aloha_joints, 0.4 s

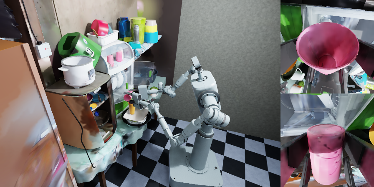R joints -36 86 50 -110 -28 68 132, 748 -106 343, 99 4 -15, -15 1 -99, 65. L joints -136 -99 137 -98 11 41 -116, 759 -40 342, 78 -61 -14, 16 -1 99, 88. Base. Camera 461 1326 1238, 11 -85 -52, -99 -13 0
[-2.381, -1.728, 2.395, -1.711, 0.196, 0.708, -2.030, 1.00, -0.621, 1.500, 0.866, -1.925, -0.481, 1.182, 2.312, 0.74, 0.000, 0.000, 0.000]

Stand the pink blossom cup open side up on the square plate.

[-2.394, -1.711, 2.411, -1.702, 0.212, 0.695, -2.072, 0.86, -0.618, 1.498, 0.863, -1.925, -0.482, 1.184, 2.318, 0.70, 0.000, 0.000, 0.000]
